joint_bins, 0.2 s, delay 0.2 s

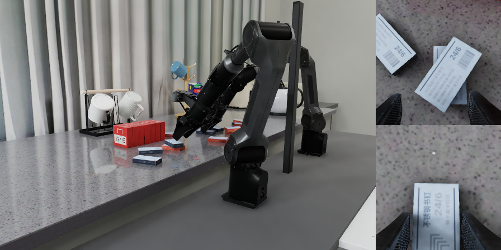R joints 44 105 -68 -29 36 55, 362 -62 23, 54 9 -84, 16 -99 0, 41. L joints -34 71 -36 37 42 -67, 262 228 59, 58 14 -80, 17 -98 -5, 60. Camera -344 999 261, 59 -79 -17, -80 -60 1

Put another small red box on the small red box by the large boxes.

128 128 128 128 128 128 134 128 128 129 129 128 126 154
